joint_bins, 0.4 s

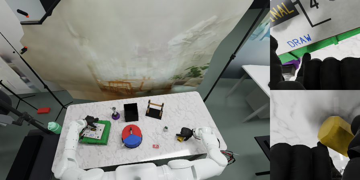R joints -75 -24 48 -53 -106 -43 -65, 328 -465 27, -22 22 -95, -71 -70 0, 62, tips -13 -101 206, -10 -178 205, -9 -122 125, 3 -126 100, 12 -120 79. L joints 59 -38 -58 -65 47 -38 -20, 520 372 101, -17 -33 -93, 99 -7 -15, 62, tips -40 102 222, -32 175 205, -22 124 120, -8 125 110, 5 126 101. Camera -46 -7 1296, 62 -4 -78, -10 -99 -3

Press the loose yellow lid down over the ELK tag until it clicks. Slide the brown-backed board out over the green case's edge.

127 128 128 127 129 129 129 77 137 122 126 135 137 125 128 128 128 128 128 128 128 128 128 156 149 121 100 117 138 134 175 128 128 128 128 128 128 128 128 128 128 128 128 128 128 128
